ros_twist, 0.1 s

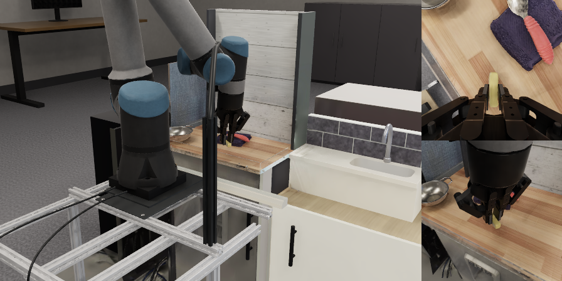R 326 -13 48, 9 15 -99, 84 -54 -1, 13. Camera -753 -760 482, 76 57 -32, 60 -80 0

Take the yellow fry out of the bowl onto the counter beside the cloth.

twist: {linear: {x: 0.000, y: -0.008, z: -0.014}, angular: {x: 0.00, y: 0.00, z: 0.00}}
gripper: {position: 0.000}
